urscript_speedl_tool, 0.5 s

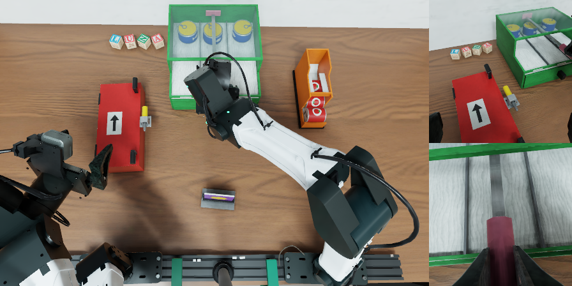R 19 651 368, -3 68 73, 100 1 2, 19. L -239 525 175, 29 34 89, 95 -1 -31, 94. Camera 785, 2 95 32, 100 -3 0

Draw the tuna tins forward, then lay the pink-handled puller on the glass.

speedl(in_tool([-0.026, -0.002, 0.029, -0.14, -0.02, -0.14]), a=5) # right
rq_move(255) # right
speedl(in_tool([0.000, 0.000, 0.000, 0.00, 0.00, 0.00]), a=5) # left
rq_move(0) # left
